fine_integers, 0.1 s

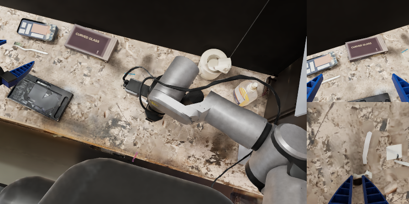R 335 29 51, 3 18 -98, 99 -17 -1, 13. L 334 419 232, 75 -31 -58, -36 -93 2, 102. Camera 141 -21 905, 24 7 -97, 27 -96 0
33451,2928,5104,-23041,-19382,-2069,1288,33446,41915,23214,25928,-4672,13298,10220

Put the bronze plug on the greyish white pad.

33343,446,9046,-23011,-19387,-2247,0,33446,41915,23214,25928,-4672,13298,10220
